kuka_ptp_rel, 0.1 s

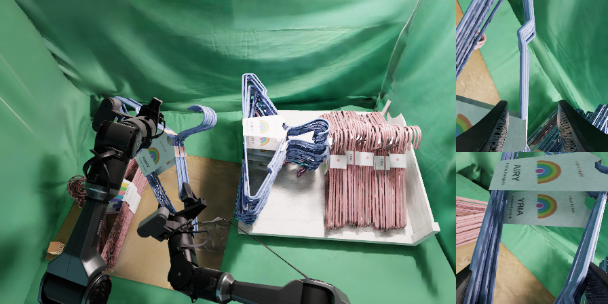R joints 75 130 -106 -89 56 73, 313 205 220, 94 29 -20, 35 -80 48, 78. L joints -17 96 -109 21 65 -77, 451 253 349, 73 11 -68, 63 -51 59, 40. Camera 2 3 910, 54 8 -84, 3 -100 -8

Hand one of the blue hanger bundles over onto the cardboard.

R: PTP_REL {A1 0.02, A2 0.05, A3 -0.02, A4 0.07, A5 -0.01, A6 -0.03}
R: GRIP(37.2)
L: PTP_REL {A1 0.03, A2 0.08, A3 -0.19, A4 -0.02, A5 0.16, A6 0.00}
